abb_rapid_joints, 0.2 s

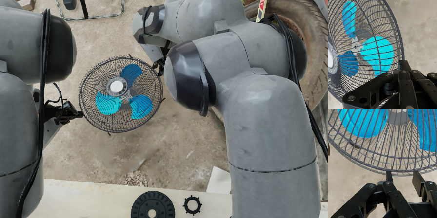R joints 13 58 7 -86 19 136 55, 612 60 86, -19 28 -94, 81 58 1, 36. L joints -10 46 37 -135 -99 117 76, 414 329 88, 36 -52 -77, -43 64 -63, 0. Camera 65 -61 989, 39 9 -92, 7 -100 -6
T_ROB_R: MoveAbsJ [13.2,58.2,6.8,-85.7,19.4,136.3,55.3], vmax, fine, tool0;
T_ROB_R: g_MoveTo 36.1;
T_ROB_L: MoveAbsJ [-9.9,45.8,36.9,-135.4,-99.2,117.1,75.7], vmax, fine, tool0;
T_ROB_L: g_MoveTo 0.0;

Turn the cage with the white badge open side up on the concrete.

T_ROB_R: MoveAbsJ [13.8,57.5,6.5,-86.5,19.4,136.4,56.4], vmax, fine, tool0;
T_ROB_R: g_MoveTo 35.9;
T_ROB_L: MoveAbsJ [-10.2,45.3,36.5,-135.1,-99.8,117.3,74.4], vmax, fine, tool0;
T_ROB_L: g_MoveTo 0.3;
